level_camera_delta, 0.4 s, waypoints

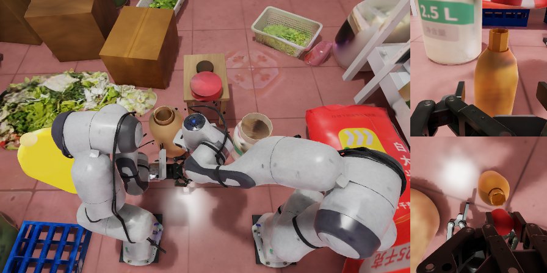R -44 910 342, 0 100 1, 35 1 -94, 30. L -66 1024 339, 97 21 11, 11 0 -99, 88. Camera 1107, -2 89 46, 100 2 0

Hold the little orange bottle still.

R500500500500500500470 L499505504500499500501
